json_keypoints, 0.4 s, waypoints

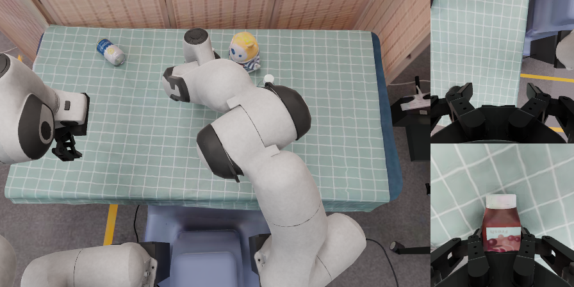R 607 -20 24, 0 0 -100, -88 48 0, 47. L 328 298 330, 0 -1 -100, -100 2 0, 85. Camera 39 -48 1071, 32 -1 -95, -6 -100 -1
{"right": {"points": [607.2, -19.4, 144.2, 636.7, -35.5, 24.2, 577.7, -3.5, 24.2]}, "left": {"points": [328.7, 298.8, 449.8, 275.7, 299.2, 330.0, 380.7, 297.3, 329.6]}}

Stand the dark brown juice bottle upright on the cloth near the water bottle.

{"right": {"points": [610.1, -5.5, 191.7, 618.9, -35.1, 75.0, 594.2, -23.9, 73.4]}, "left": {"points": [327.1, 298.7, 449.6, 275.1, 299.3, 329.3, 380.1, 298.1, 329.8]}}
